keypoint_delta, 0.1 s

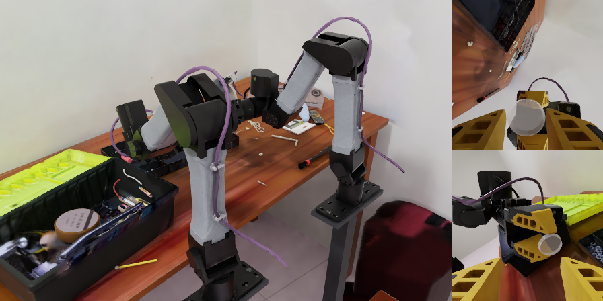R -55 543 1070, -87 -1 -49, -43 47 77, 50. L -119 569 1048, 44 27 86, -28 -87 41, 32. Camera 733, 0 51 86, 100 0 0

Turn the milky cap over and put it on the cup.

R486493496508490491498490496 L505479484524465488526459500
